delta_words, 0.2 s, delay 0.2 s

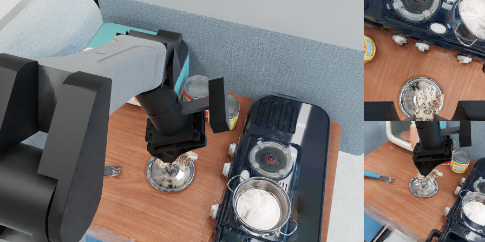R -28 575 342, 33 94 -5, -3 -4 -100, 23. Camera 649, 0 81 59, 100 0 0

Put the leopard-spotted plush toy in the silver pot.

R right 49 up 46 near 34 tipaway 1 ccw 7 tipleft 1 close 23
